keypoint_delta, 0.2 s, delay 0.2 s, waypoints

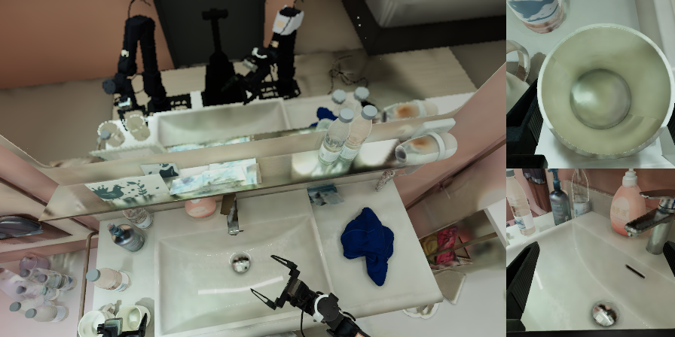R 35 853 104, -86 2 52, 52 0 86, 101. L -382 1014 -8, -5 64 77, 100 0 7, 80. Camera 1101, 0 89 46, 100 0 0

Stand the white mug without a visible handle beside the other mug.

R508498501500499502503499501 L500517499461501497543502503
